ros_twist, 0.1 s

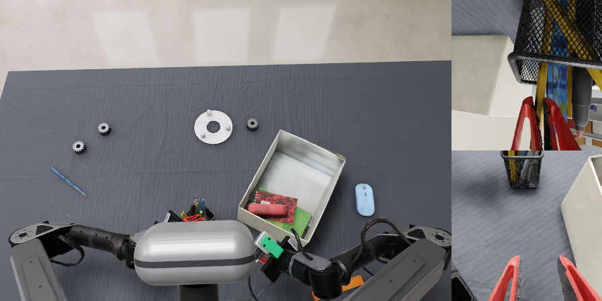R 207 -151 178, 43 48 -76, 75 -66 1, 30. L 320 25 132, 49 -57 -66, 69 72 -12, 5. Camera 27 -46 1208, 43 -2 -90, -5 -100 0

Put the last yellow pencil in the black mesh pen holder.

right_twist: {linear: {x: 0.000, y: 0.000, z: 0.000}, angular: {x: 0.00, y: 0.00, z: 0.00}}
right_gripper: {position: 0.030}
left_twist: {linear: {x: 0.003, y: 0.000, z: -0.003}, angular: {x: 0.03, y: 0.01, z: -0.04}}
left_gripper: {position: 0.022}
